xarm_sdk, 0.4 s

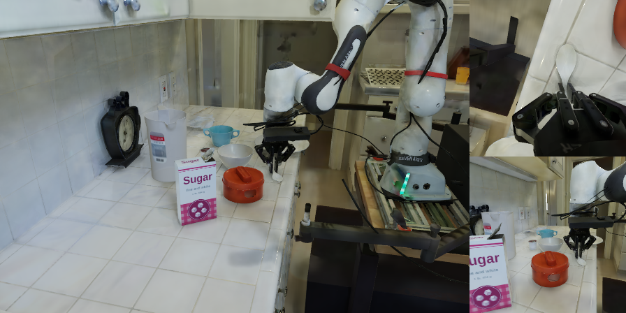R 442 118 15, 1 -6 -100, 95 30 0, 13. Camera 393 1181 523, 15 -90 -40, -99 -17 1
arm.set_servo_cartesian([441.5, 117.7, 15.5, -179.7, 3.6, 107.7])
arm.set_gripper_position(126)

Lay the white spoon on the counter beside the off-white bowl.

arm.set_servo_cartesian([448.0, 120.0, 18.4, -179.8, 3.5, 107.6])
arm.set_gripper_position(4)
